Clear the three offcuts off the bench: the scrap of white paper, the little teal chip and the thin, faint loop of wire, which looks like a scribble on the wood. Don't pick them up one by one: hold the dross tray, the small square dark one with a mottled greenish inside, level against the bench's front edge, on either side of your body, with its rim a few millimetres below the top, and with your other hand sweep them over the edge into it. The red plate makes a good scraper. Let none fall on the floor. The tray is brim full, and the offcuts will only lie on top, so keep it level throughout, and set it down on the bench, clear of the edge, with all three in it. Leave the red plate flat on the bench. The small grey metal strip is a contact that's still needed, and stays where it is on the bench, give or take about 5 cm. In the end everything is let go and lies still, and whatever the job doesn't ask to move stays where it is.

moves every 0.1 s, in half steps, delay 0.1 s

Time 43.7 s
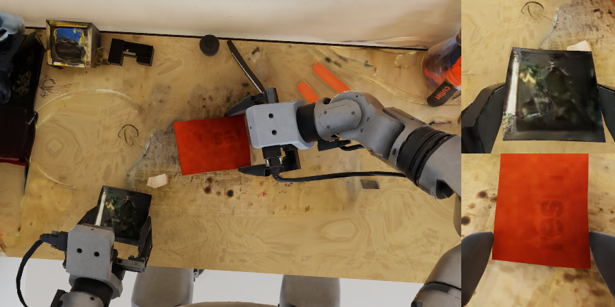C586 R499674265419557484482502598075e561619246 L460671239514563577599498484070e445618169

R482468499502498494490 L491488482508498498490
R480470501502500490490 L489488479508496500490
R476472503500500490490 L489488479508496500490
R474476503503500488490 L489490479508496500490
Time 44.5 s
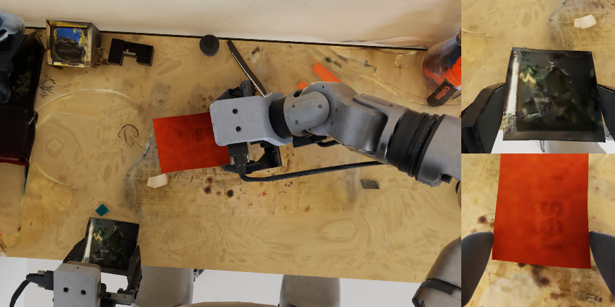C586 R491667266430570486482501598075e557612251 L457671229511562578599497489070e448610164

R470482505503500484490 L487492475506496500490
R470482505503502486490 L487492477506496500490
R470482507503502486490 L487492475506496500490
R470482507503502484490 L487490473506496500490
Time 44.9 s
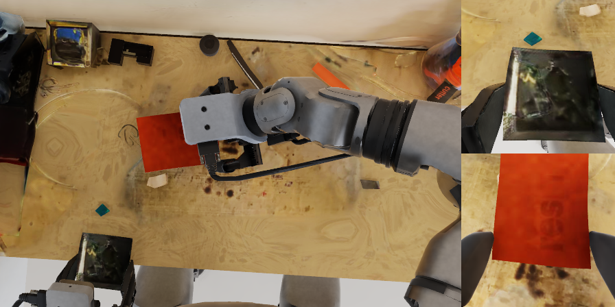C586 R486664266437577487482502598075e551609255 L455671224509561579600497491070e450607163

R470482509503502484490 L485492473506496500490
R473484511503504484490e459494512 L487492475506496500490
R482488509502504492490e476500507 L491492484
R481486511504504492490 L491492484
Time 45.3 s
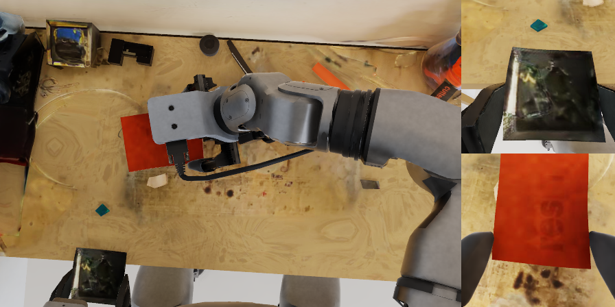C586 R482663267445582488483503598075e544607258 L453671219508560579600497492070e451606162

R480488509504502490490 L489492481504496500490
R476486509504500490490 L487492479
R480486509504502492490 L489492481
R482486509502502492490 L489492483502496500490
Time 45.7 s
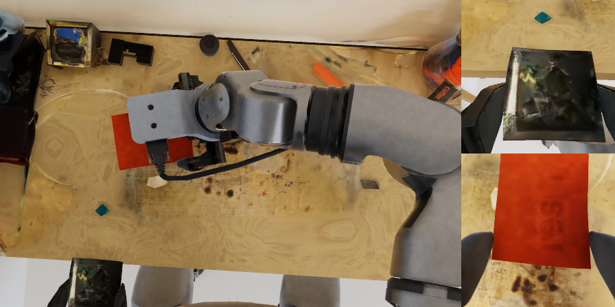C586 R479662268450586490483502599075e538606259 L452671216507560580600496494070e452605162

R482488507502502492490 L491492484
R482488509502502494490 L491492484
R484488507502502494490 L491492486
R486488505 L491494486504496502490
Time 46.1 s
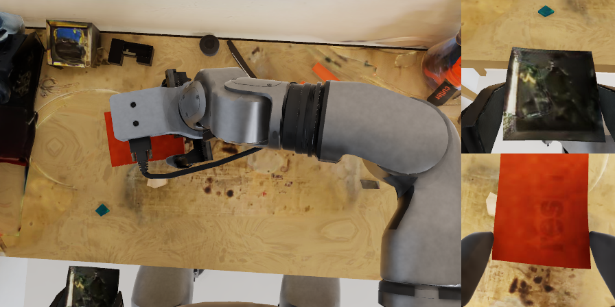C586 R476661268455589491484502599075e534604259 L451671214507560579600496495070e452604162

R488490505502500498490 L493494490
R488490505502500498490 L492492492
R488490505502500496490 L494492492
R490492505 L493492490
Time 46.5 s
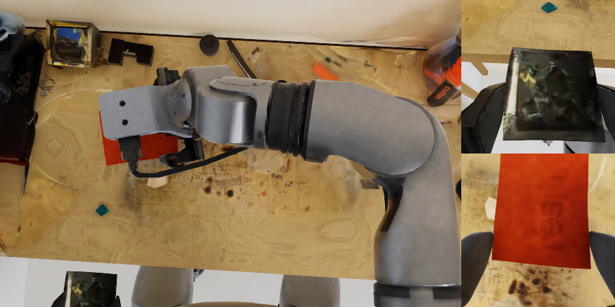C586 R474660269458590491484502599075e531603259 L450671212506560580600496496070e453604162

R490492505 L493492490
R490492504502500498490 L492492494
R490492504502500496490 L494492496
R490492504 L494492496
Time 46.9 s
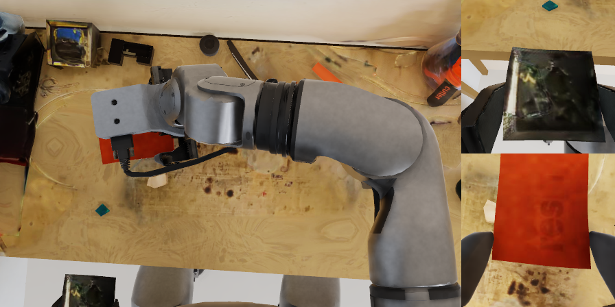C586 R473660269459591492484502599075e528602259 L450671212506560580600496496070e453604162

R492492506502502496490 L496492498
R492492506 L496494498
R492494504502500496490 L496494498
R492494504502500496490 L496492498
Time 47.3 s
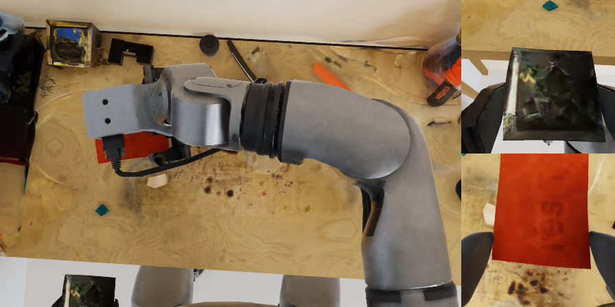C586 R472659269461592492484502599075e525602258 L450671212506560580600496496070e453604162

R492494506 L496492498
R494494508502500496490 L496492498
R496494506 L496492498
R498496506 L496492498
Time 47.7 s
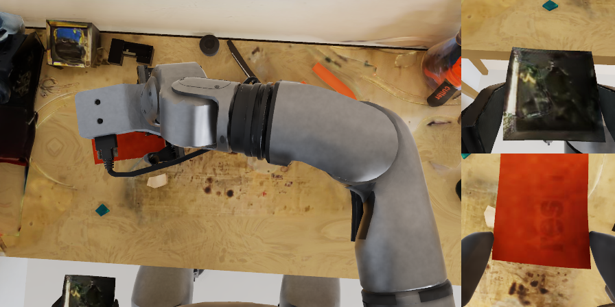C586 R471659269464593492484503599075e523601258 L450671211506560580600496496070e453604162

R500496506 L496492498
R498496504 L496494500
R498496504 L498496500
R498496504
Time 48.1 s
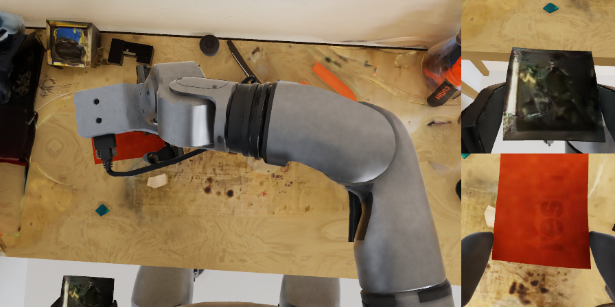C586 R471659269464593492484503599075e523601258 L450671211505559580600497496070e453604162

R498496504
R498496504
R498496504
R498496504
R498496504
R498496504
R498496504
R498496502
hold
R498510506505498488490
R498522508507496474490
R503532514510496464490
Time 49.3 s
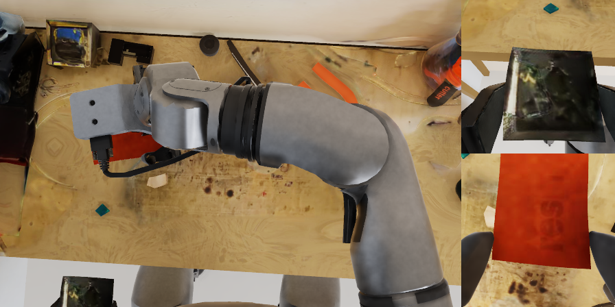C586 R469660268470595492481502598075e518601256 L450670211505559580600497496070e453604162

R513534523512498461490
R515530523511500471490
R515526525509502482490
R515520521506504490490
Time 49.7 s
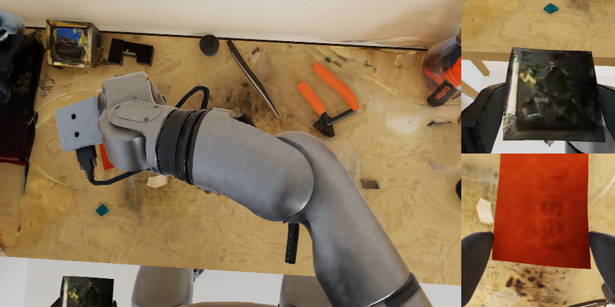C586 R470665269487599496480501598075e509602251 L450670211505559580600497496070e453604162

R511518513504502494490
R521514511
R532512510502498496490
R538510506502496496490
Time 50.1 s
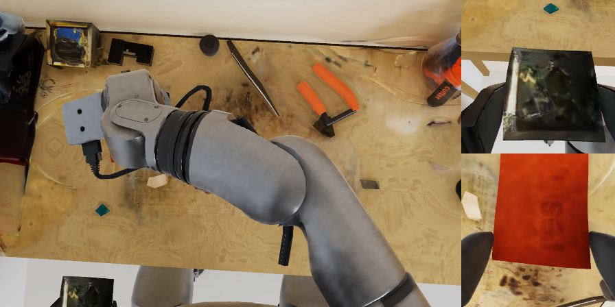C586 R472667271488599497480500598075e509603252 L450670211505559580600497496070e453604162

R538510502500496494490
R538510498500498494490
R538510498500498494490
R540508498498498494490
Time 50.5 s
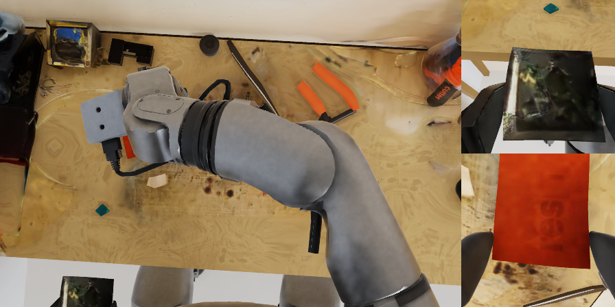C586 R478667272490600499477499597075e515602255 L450670211505559580600497496070e453604162

R540508498498498494490
R538508498498498494490
R538508496498496494490
R540508496498496494490
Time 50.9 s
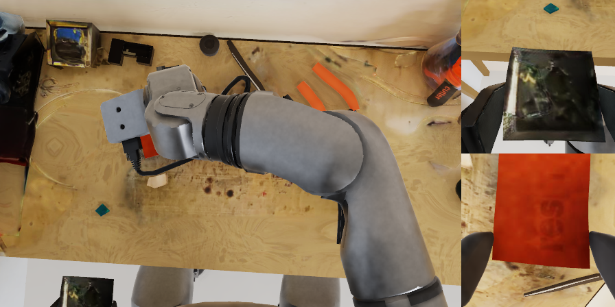C586 R484667272492600499475499597075e520601257 L450670211505559580600497496070e453604162

R538508498e532508510
R536508498500498496490e532508508
R536504502502498496490
R538504502502496494490
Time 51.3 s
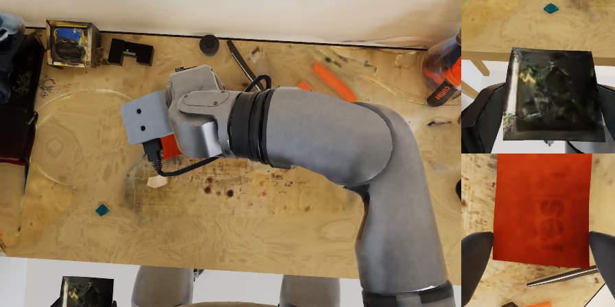C586 R490667272494600498474500597075e525601258 L450670211505559580600497496070e453604162

R536506502500496496490
R538506502500496494490
R538506500500496494490
R524506499
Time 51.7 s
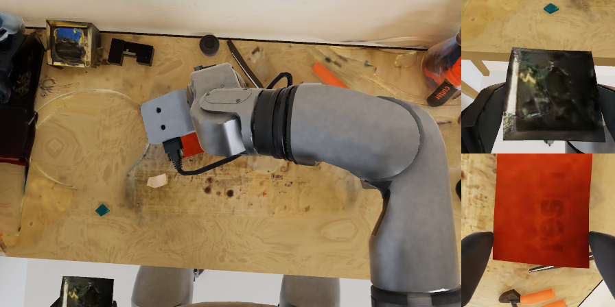C586 R496667273497600498473501596075e529600259 L450670211505559580600497496070e453604162

R512506501
R506496496500498504490
R508486490498498510490
R505490478493496524490
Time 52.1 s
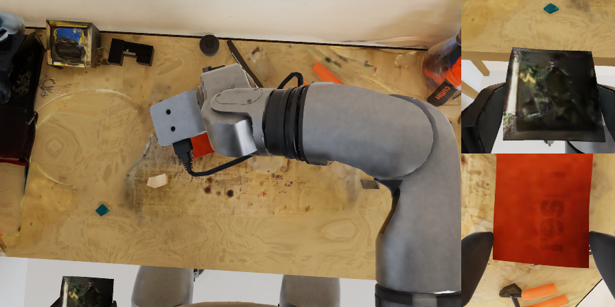C586 R499667273496600499472500596075e534599259 L450670211505559580600497496070e453604162

R500498468488494533490
R498506460486492539490
R494506460486492541490
R494504462488490541490
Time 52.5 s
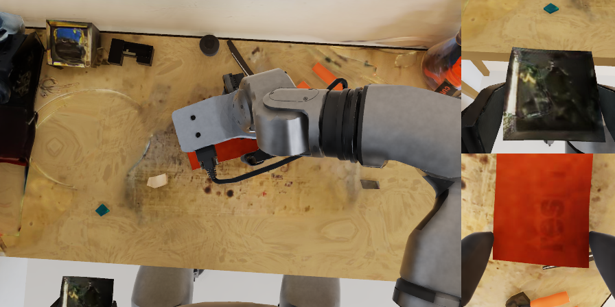C586 R501667268475597491471501596075e545601257 L450670211505559580600497496070e453604162

R494504464488490541490
R494502464490490542490e562536469
R494502464488490541490e556538467
R494500468490490542490
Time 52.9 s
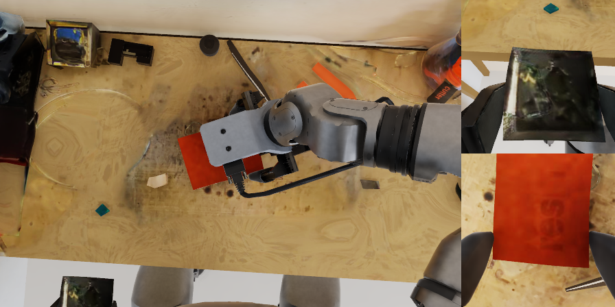C586 R502669261454587483469502595075e557606253 L450670211505559580600497496070e453604162

R493498470490490542490
R498500468488492541490
R498500466488492541490
R500500468488492539490
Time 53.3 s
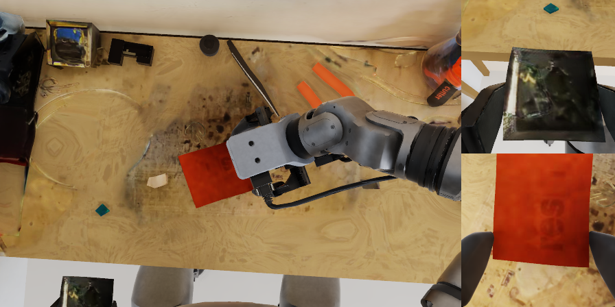C586 R502670256435572475465501594075e564612247 L450670211505559580600497496070e453604162

R499502470488492539490
R501510476490494532490
R501516482493494524490
R499520488495496514490
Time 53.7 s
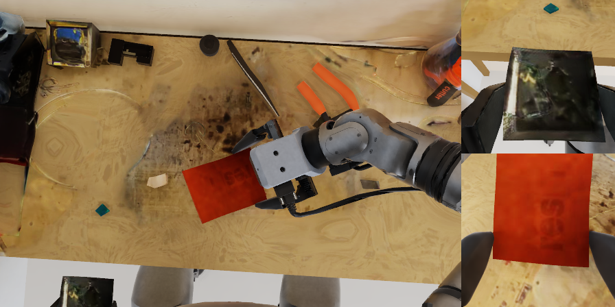C586 R502673252424557469462500593075e565617243 L450670211505559580600497496070e453604162

R500524492498498508490
R500524494
R504528492
R508534490496502496490e495528488
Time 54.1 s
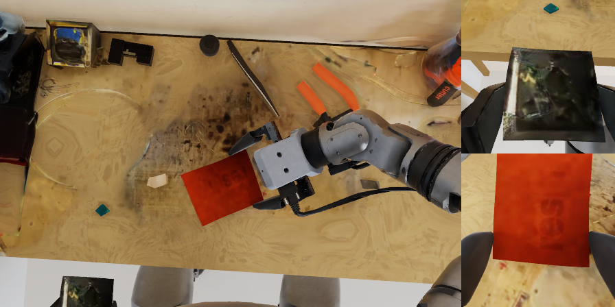C586 R501674252421552467460497592075e564621243 L450670211505559580600497496070e453604162

R509540488494502494490e493528488
R511538489494502492490
R515538489495504488490
R519534489495506486490
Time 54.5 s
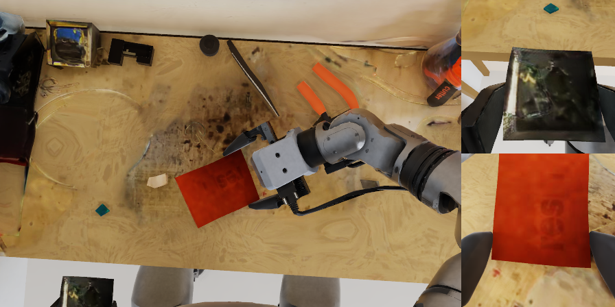C586 R499675252420549466459495591076e563623242 L450670211505559580600497496070e453604162

R519534489495504486490
R518522491495504484490
R516510493495504484490
R516498493495504482490
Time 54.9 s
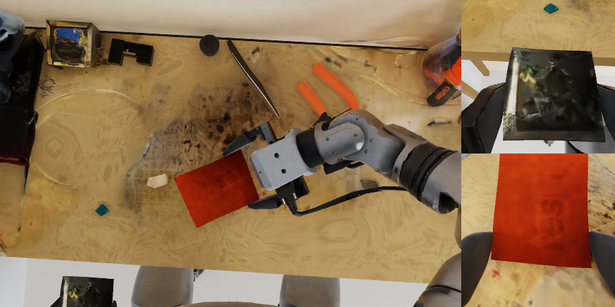C586 R500675252421552467459496591075e563622242 L450670211505559580600497496070e453604162

R512488493497502486490
R504480492496500492490
R492472494498498494490
R490470500498500492490
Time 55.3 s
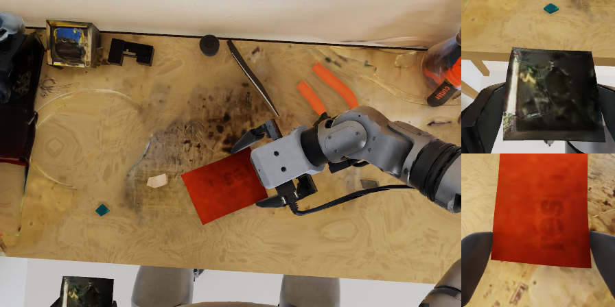C586 R502673253426560468459499591075e565618243 L450670211505559580600497496070e453604162

R488472503501500486490
R488476505503498484490
R486480509505498480490
R485484511505498478490
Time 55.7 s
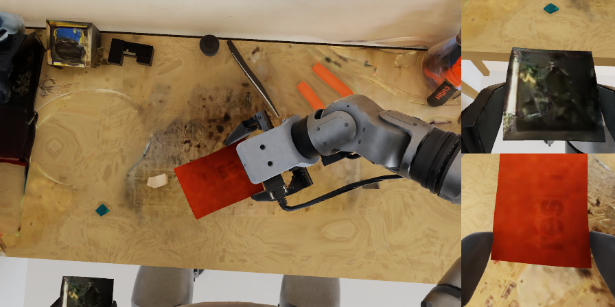C586 R500668256433568470458498591075e563613247 L450670211505559580600497496070e453604162

R486486509505498476490
R487488511505498476490
R489488511505498474490e473490521
R489488511505498476490e471492521
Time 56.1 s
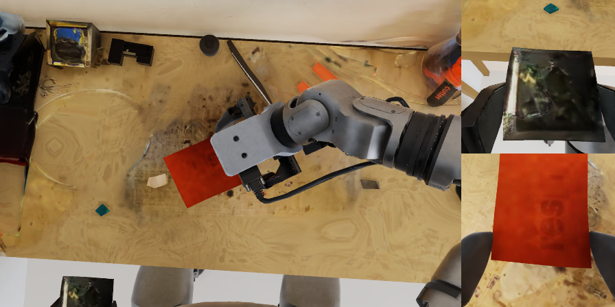C586 R497665260445579473456499590075e559609251 L450670211505559580600497496070e453604162

R487484519511498477490
R487484525513496475490
R489486521511498475490
R493488522511498475490
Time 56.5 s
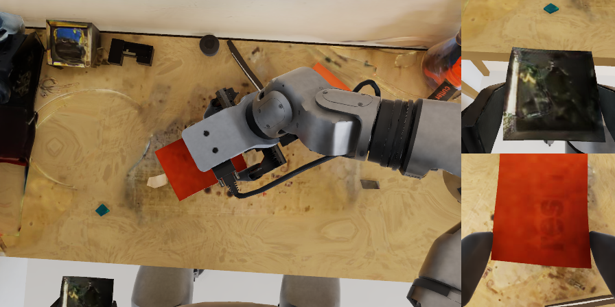C586 R494661263457588478453499588075e551605255 L450670211505559580600497496070e453604162

R495490524511500475490
R493488524511498475490
R499494516507500484490
R504500508504502492490
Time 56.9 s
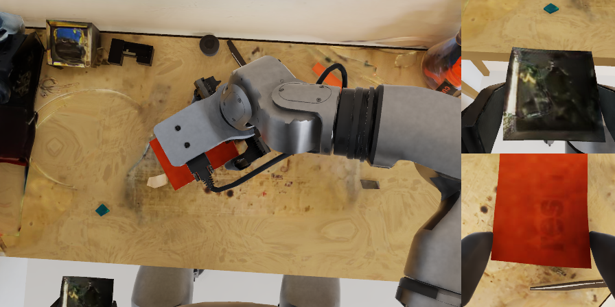C586 R492659266470594483451500587075e545602258 L450670211505559580600497496070e453604162

R504502504
hold
hold
hold
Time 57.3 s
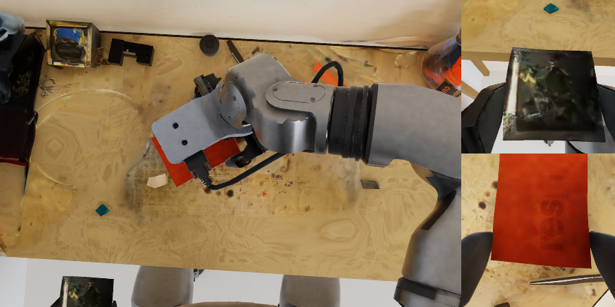C586 R493659267471594484452501588075e543601258 L450670211505559580600497496070e453604162

hold
R502512502504498496490 L500512500
R502524504506496490490 L500522500
R502534504509496486490 L502530500498500498490
R504536506509496484490 L504530500
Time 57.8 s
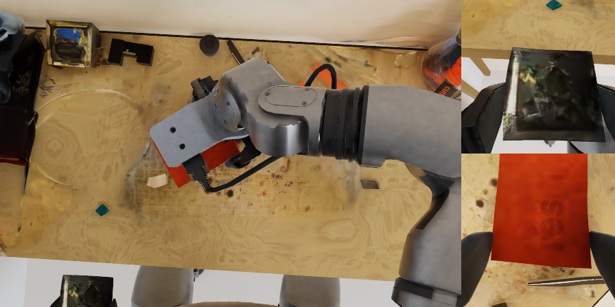C586 R492662267476596486449500586075e541602259 L449673211504559581600497497070e453607162

R506532506509498488490 L504530502
R504530506506498490490 L504530502
R500526502504500494490 L504522504
R494524496 L504516508
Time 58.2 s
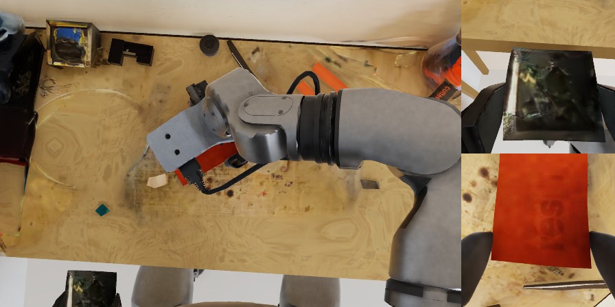C586 R492667267482598489447500585075e537604259 L449678212504559580600496497070e453610163

R486514491502502494490 L504508510
R481506487502502492490 L504504510
R479502483502504492490 L504500508
R479500483502504494490 L504502504
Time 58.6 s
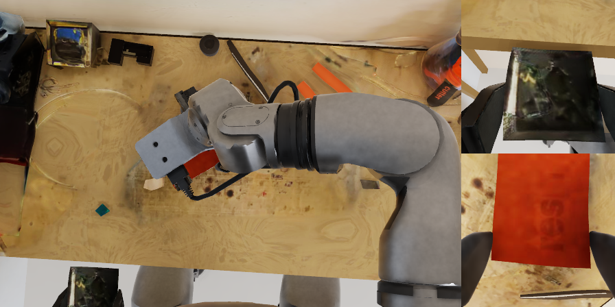C586 R489669266486599493447499585076e532605259 L450678213504560580600496498070e453611163

R475500481502502494490 L504502504
R473498483500498494490 L504502504
R473498487500498494490
R473498489500494494490 L502502502
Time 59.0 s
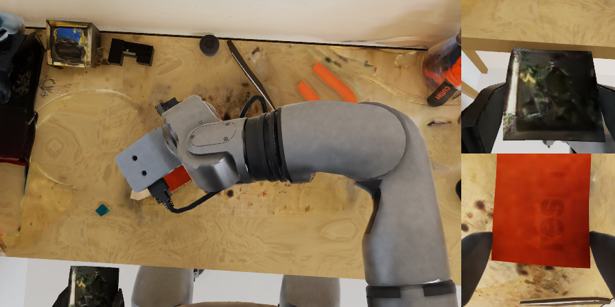C586 R483668263489599495446498584076e526605258 L450679213505560580600496498070e453612163

R475498489502492494490 L502500504
R474500491502488496490 L502500502
R474502493502484496490
R472502495502480496490
